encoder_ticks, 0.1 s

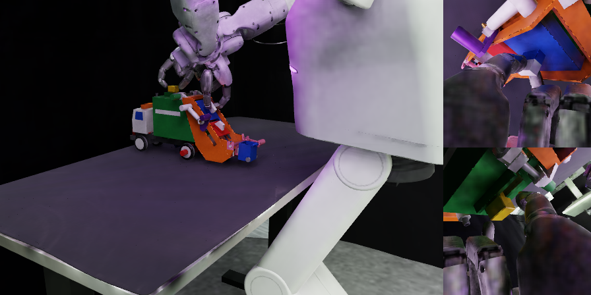R joints 106 -26 -29 79 -55 -3 -12, 553 7 201, -3 51 -86, -100 -4 1, 44, tips -43 -68 202, -39 -120 200, -18 -75 99, 1 -78 91, 19 -87 80. L joints 124 -19 -52 97 -123 -15 12, 421 8 150, 34 2 -94, 4 -100 -1, 10, tips -39 86 193, -38 104 193, -17 75 101, 3 76 93, 21 82 84. Camera -227 922 338, 54 -80 -26, -83 -56 0
3255,1754,1714,2947,1424,2010,1909,44,-43,-68,202,-39,-120,200,-18,-75,99,1,-78,91,19,-87,80,3458,1836,1460,3156,646,1881,2180,10,-39,86,193,-38,104,193,-17,75,101,3,76,93,21,82,84

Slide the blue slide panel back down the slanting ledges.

3250,1758,1713,2944,1423,2006,1909,47,-43,-68,202,-39,-119,200,-18,-75,99,1,-78,91,19,-87,80,3458,1836,1460,3156,646,1881,2180,0,-39,86,193,-38,103,193,-17,75,101,3,76,93,21,82,84
